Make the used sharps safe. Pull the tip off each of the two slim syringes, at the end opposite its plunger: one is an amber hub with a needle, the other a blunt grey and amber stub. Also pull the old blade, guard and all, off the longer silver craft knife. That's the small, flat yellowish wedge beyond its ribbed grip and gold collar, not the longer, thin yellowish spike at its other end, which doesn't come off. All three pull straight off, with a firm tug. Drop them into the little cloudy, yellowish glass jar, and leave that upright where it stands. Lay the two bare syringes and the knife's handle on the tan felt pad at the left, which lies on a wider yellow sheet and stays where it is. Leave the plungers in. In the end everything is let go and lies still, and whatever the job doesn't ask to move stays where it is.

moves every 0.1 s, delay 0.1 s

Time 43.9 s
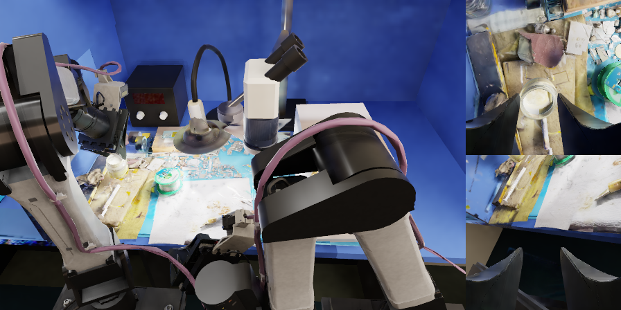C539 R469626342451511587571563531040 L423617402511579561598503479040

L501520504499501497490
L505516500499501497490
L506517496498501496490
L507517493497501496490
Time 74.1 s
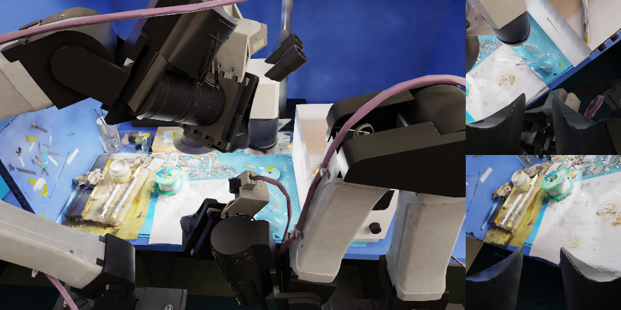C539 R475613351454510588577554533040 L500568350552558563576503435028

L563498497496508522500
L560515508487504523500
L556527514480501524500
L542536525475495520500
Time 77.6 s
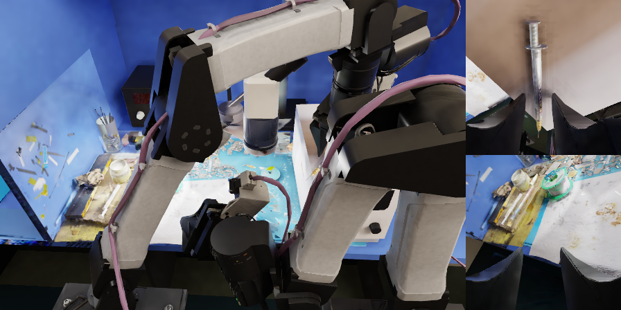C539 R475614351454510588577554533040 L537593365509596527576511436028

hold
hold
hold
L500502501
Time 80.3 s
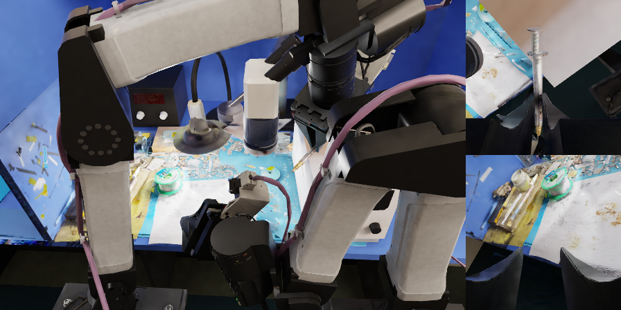C539 R475614351454510588577554533040 L527577356525585545574513434007

L439462502517491479493
L436471505512488479493
L434483508507485479493
L433491511504482479493
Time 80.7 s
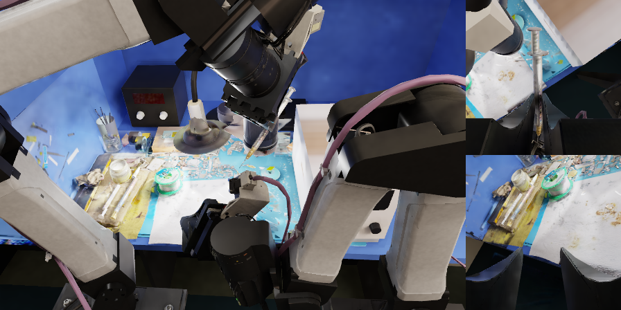C539 R475614351454510588577554533040 L506566355539568562581506442007

L434503509501479479493
L438510507498478479493
L446522507493475481493
L454529507489474483493
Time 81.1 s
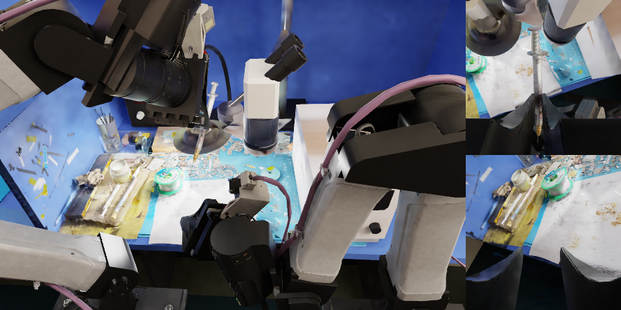C539 R475614351454510588577554533040 L481569360533559574594489467007

L468536511484474488493
L477537514481475490493
L484537518477477493493
L486540521474478496493
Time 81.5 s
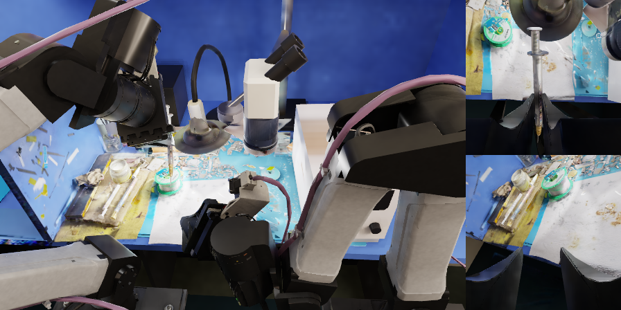C539 R475614351454510588577554533040 L466582365511569571598479505007

L487541521472480497493
L487539521472480497493
R497498507500499502500 L487535520473481496493
R494496513500499505500 L487531523475481496493
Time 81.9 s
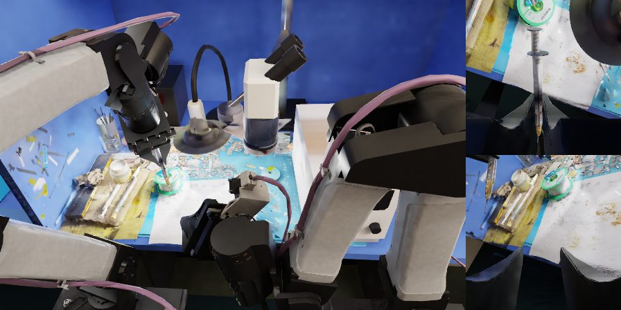C539 R475613351454510588577554534040 L458600371492591541592491539007

R488492526499498511500 L487528524477481495493
R484492538498498514500 L486529524478482495493
R480497535498498511500 L490524520482485495493
R478501525499497508500 L494518517487488496493
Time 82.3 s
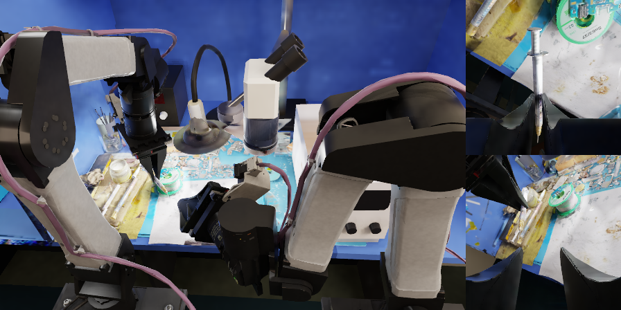C539 R473610359454505589569564533040 L450614376486599504580509559007

R483503513499497504500 L500504515496493496493
R490504508 L503496514501497496493
R494502506 L505491512504499497493
R496503506 L505491512504500497493
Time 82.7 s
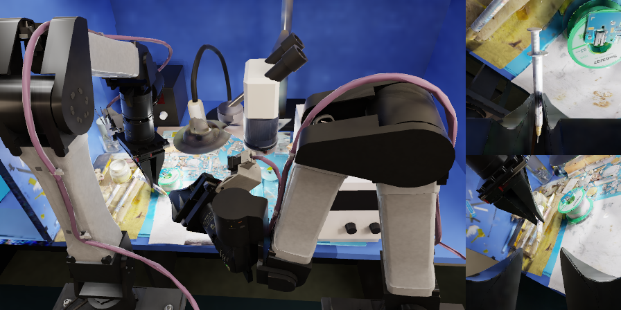C539 R468609363451503587565568534040 L448619377487599493576515563007

R498504506 L504492511504500497493
R499504505 L504492511504500497493
R499503503 L503494508503500498493
L502497505
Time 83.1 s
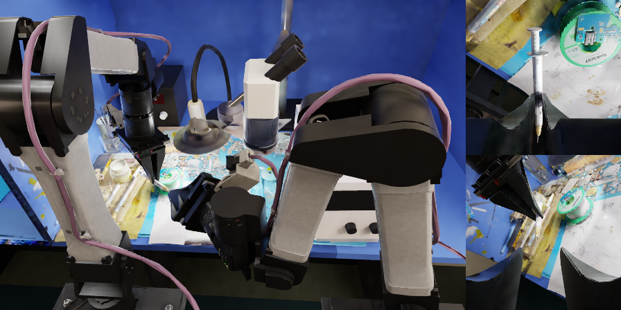C539 R468610364451503587565568534040 L449618379488599495576512564007

L501498502
hold
hold
hold
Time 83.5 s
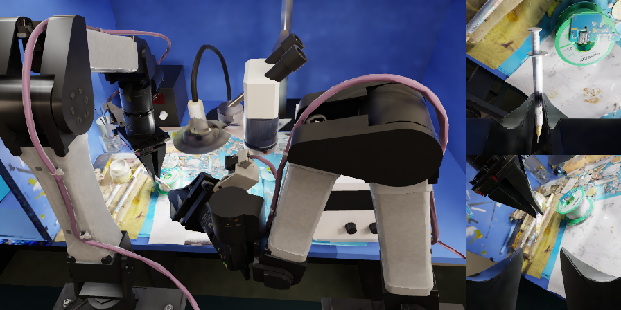C539 R468610364451503587565568534040 L449617380489599496576511564007

hold
R497499503
R494499506
R487501512
R483504517
R483506516
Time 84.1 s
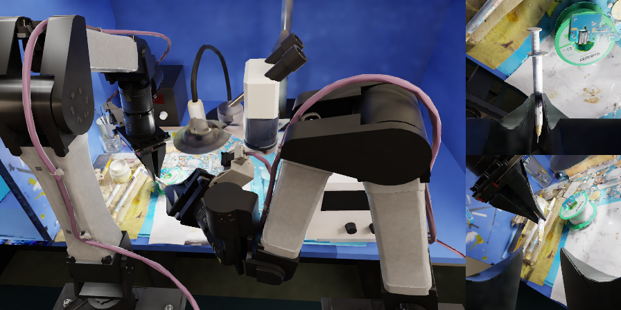C539 R465610367452503588565569533040 L450617380489599496576511564007

R485506513
R489505508
R492504505
R496503502
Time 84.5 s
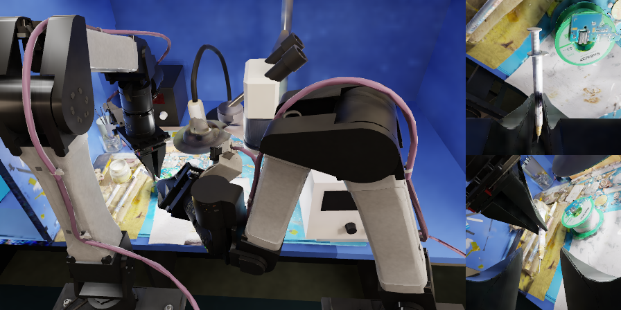C539 R460611372452503588564569533040 L450617380489599496576511564007

R498503500
R499503500
R500503500
R500502500
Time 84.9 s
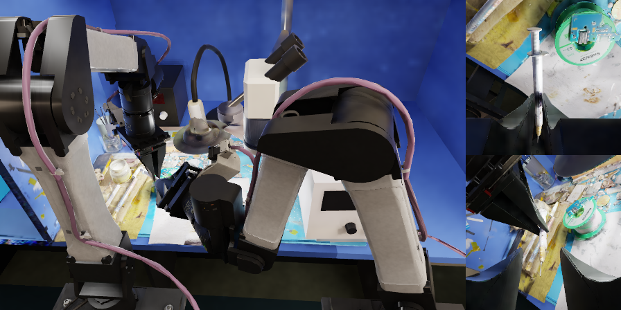C539 R460611373452503588564569533040 L450617380489599496576511564007

R500502499
hold
hold
hold
R500500500500500500460
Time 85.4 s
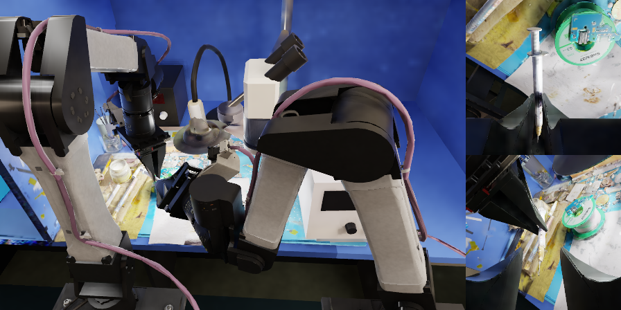C539 R460612373452503587565569533040 L450617380489599496576511564007

R500500500500500500460
R500500500500500500482
R500500500500500500494
R500500500500500500494
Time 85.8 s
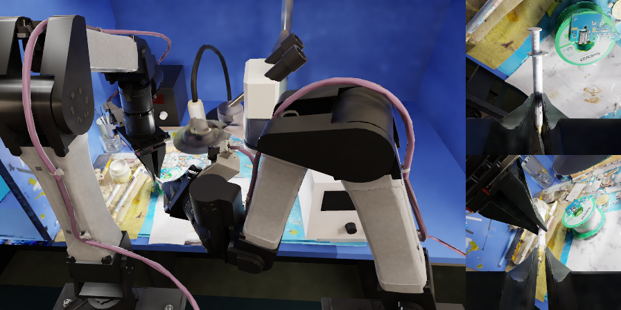C539 R460612373452503587565569533008 L449617380489599496576511564007

R500500500500500500494
R502500497 L499501502
R504499495 L497502504
R509497490 L494503508
R515496486 L490504511
R519494482 L487504514
R520492478 L480504519502500503493
R517492482 L484503515502500503493
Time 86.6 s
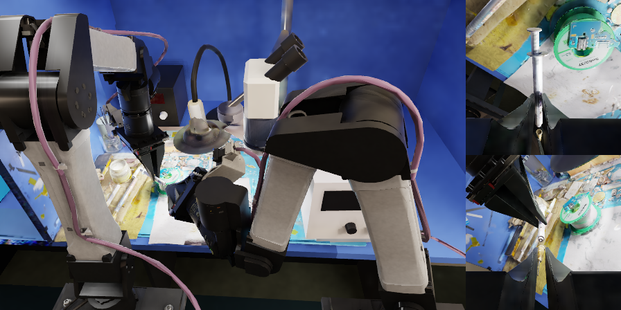C539 R463612369451504587565568534008 L448618382491599494575510565007

R514490487 L490505509
R511489493501502502494 L492504500501506501493
R508491495 L492503495503510501493
R506492496 L488501481506520502493
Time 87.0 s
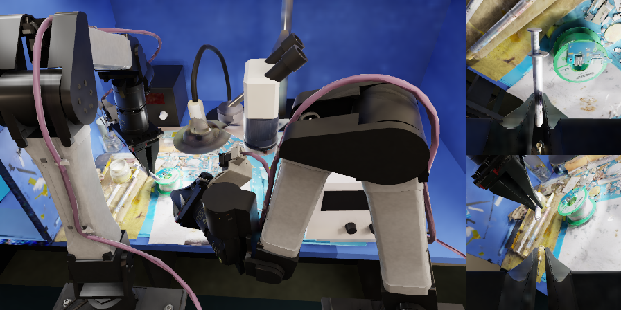C539 R465611366450505587565568534008 L445618385490599497576509564007

R506492496 L483499466508527503493
R506492496 L478500458508534504493
R506492496 L476505456507539504493
R499495500501500497494 L466514467507541507493
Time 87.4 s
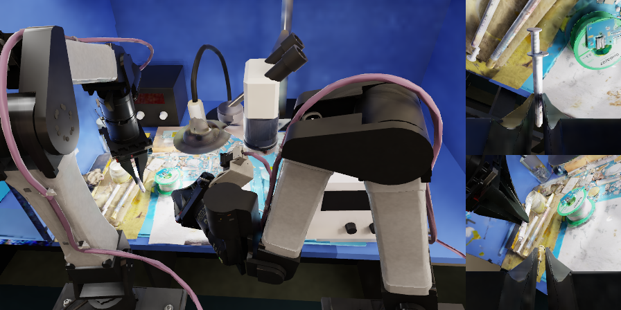C539 R466611366451504587565568533008 L440617377489599512589505545007

R491499505501498493494 L458519480509541509493
R478502514501493484494 L451522498508536512493
R465498523501488480494 L449524507506533513493
R456492530500483477494 L461528511500526509493
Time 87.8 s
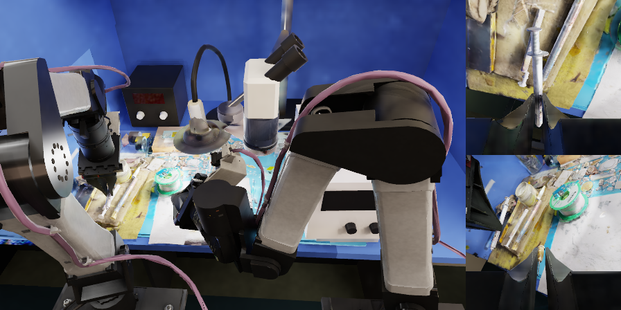C539 R464615367451514586574558533008 L424621376484594531598512517007

R451489531498480476494 L476535508494521505493
R453488527498478476494 L492536504491516501493
R457489523498477478494 L500531501492511498493
R468497516499480482494 L503523499494507497493
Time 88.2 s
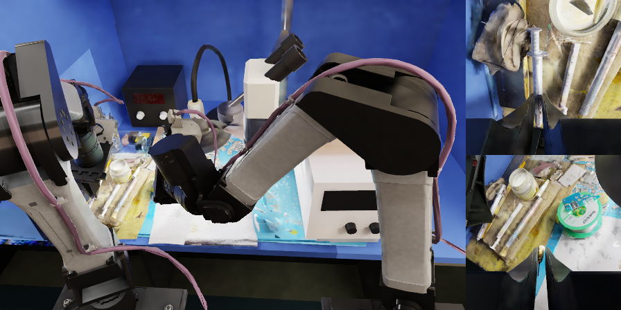C539 R451614377445535576583536543008 L414629381482593532598519499007

R477506512499484485494 L504517500496505497493
R486509507500489490494 L504511500498503498493
R491507506500493495494 L504507500499502498493
R494506505500496498494 L504505501
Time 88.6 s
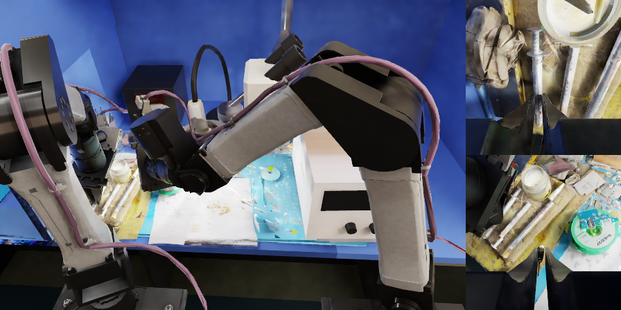C539 R445613380441544568580525554008 L414633380484595528598518495007

R496506506499497498494 L504505501
R496506507 L504504501
R496506507 L504504501
R498504505 L503503501
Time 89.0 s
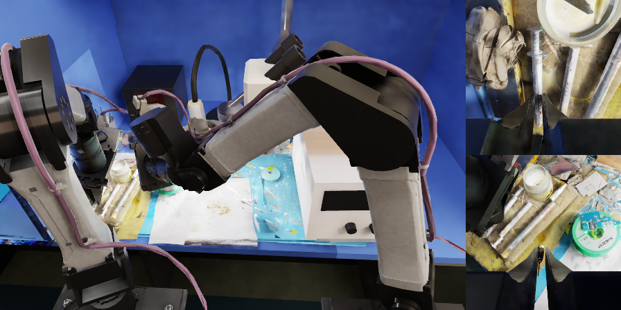C539 R444614381440545567580524556008 L414633380485595528598518495007

R499503502 L503503500
L502502499
L501502499
L501502498
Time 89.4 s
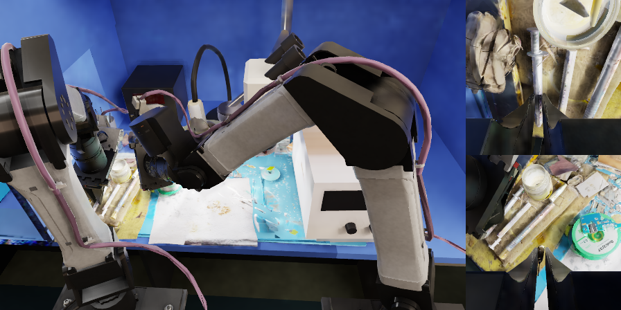C539 R444614381440545566579524556008 L414634381486595529598517494007

L501502498
L501502498
L500502498
L500502497
L501502497
L501501498
L501501498
L500501498
L500501498
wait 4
L501500499500500500514
L501500499500500500510
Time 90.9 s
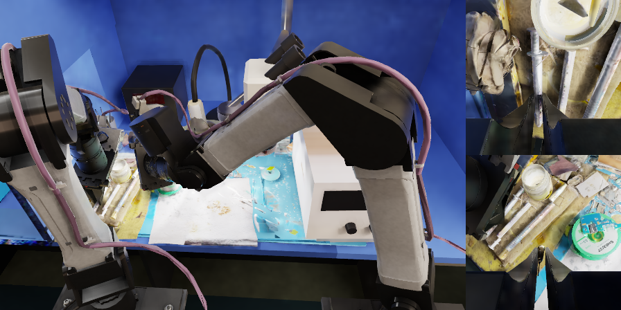C539 R444615381440545566579523556008 L415634381486595529598517493008

L501500499500500500507
L503501499
L503501499
L502501499
L502490500504500500500
L502479500508500501500
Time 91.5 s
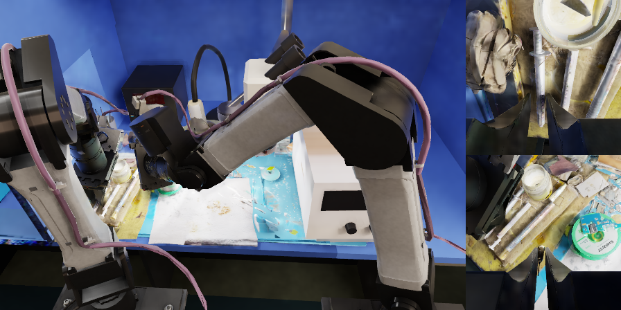C539 R444615381440546566579523556008 L414634380485595529598518493016

L502464488513501501500
L498450480518501502500
R495500505500500498494 L496455463520501502500
R490500509499499496494 L497467452519503502500
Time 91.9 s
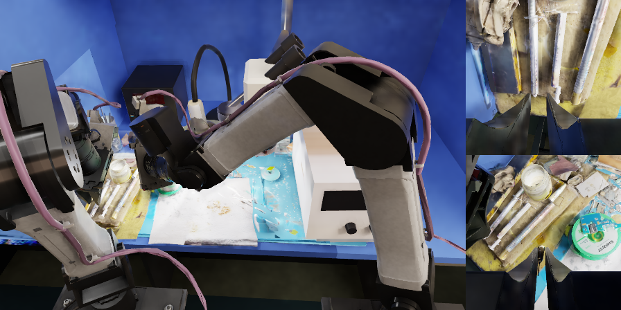C539 R444615381440546565579523556008 L416624372487591539599516496016

R478497520499496493494 L492484452520506503500
R469495528499493491494 L485492463523509505500
R460494535499489491494 L487493485522512504512
R456496537499486491494 L493492505521515502512
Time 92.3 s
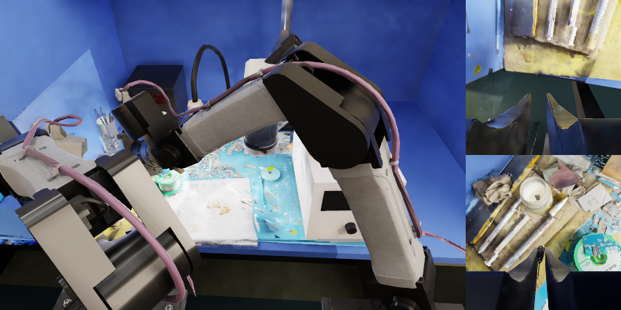C539 R437615389444554562580517557008 L413621354484581556599515507019

R458498534499485493494 L497489514516515503506
R462500530500485494494 L498490512510511503500
R473506519500488496494 L496490509506507505500
R482512510500490498494 L494492505503504505500
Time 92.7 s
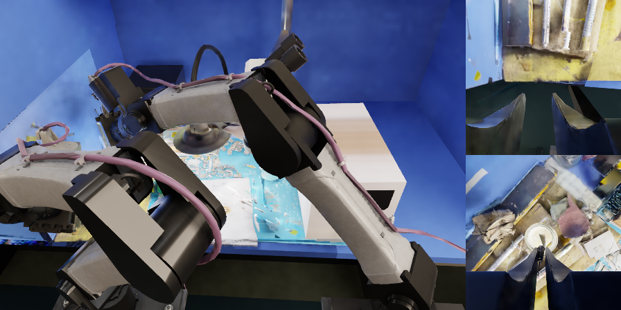C539 R424616402443562554574512566008 L413620355491573568599513499028

R492514501499493498494 L493493503502502504500
R496512498499495498494 L493493502501501504500
R498506498500497499494 L493494502501501504500
R498502499 L494494502501500503500
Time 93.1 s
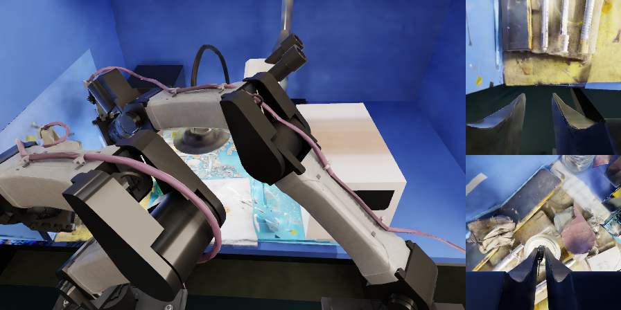C539 R421620403441564550571512570008 L413620356492571570599514497028

R498501499 L495494501
R498501499 L496495501
R498501499 L497495501
R498501499 L497495501
